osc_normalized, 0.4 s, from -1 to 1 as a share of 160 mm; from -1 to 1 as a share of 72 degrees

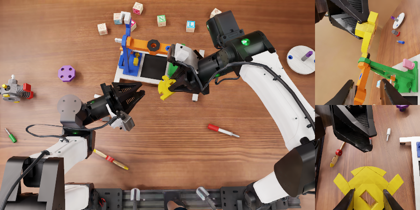R 298 -6 232, -10 77 -63, 96 -9 -26, 28. L 294 89 202, 40 -92 1, -40 -19 -89, 28. Camera 37 35 886, 30 0 -95, -1 -100 -1

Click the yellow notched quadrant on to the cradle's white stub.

[-0.086, 0.056, -0.126, -0.017, -0.200, 0.190, 0.69, -0.067, 0.010, -0.032, 0.107, -0.297, -0.076, 0.39]
